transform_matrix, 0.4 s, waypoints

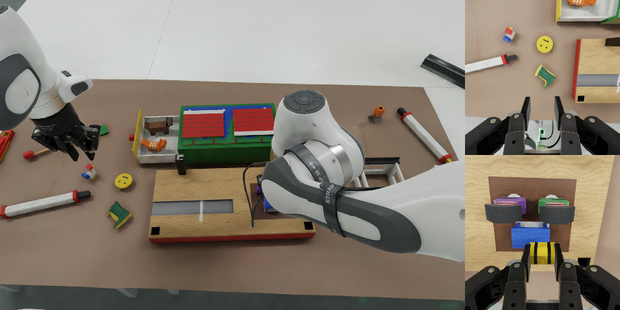R 368 -126 127, 2 -3 -100, 10 -99 3, 28. L 379 349 264, 0 0 -100, 7 -100 0, 34. Camera -2 -10 827, 57 2 -82, 4 -100 0
right matrix: 0.994 0.103 0.023 0.368 0.103 -0.994 -0.029 -0.126 0.020 0.031 -0.999 0.127; gripper: 0.028
left matrix: 0.997 0.072 0.003 0.379 0.072 -0.997 -0.002 0.349 0.003 0.003 -1.000 0.264; gripper: 0.034

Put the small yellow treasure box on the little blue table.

right matrix: 0.998 0.067 0.000 0.368 0.067 -0.998 -0.003 -0.110 0.000 0.003 -1.000 0.111; gripper: 0.000
left matrix: 0.997 0.072 0.003 0.379 0.072 -0.997 -0.003 0.349 0.003 0.003 -1.000 0.264
